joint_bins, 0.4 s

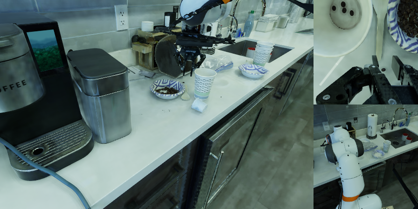R joints 7 35 0 -87 0 122 43, 701 81 76, -1 -1 -100, 60 80 -1, 29. Camera 91 566 404, 74 -40 -55, -46 -89 2

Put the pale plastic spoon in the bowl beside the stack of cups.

127 141 129 126 129 143 126 83
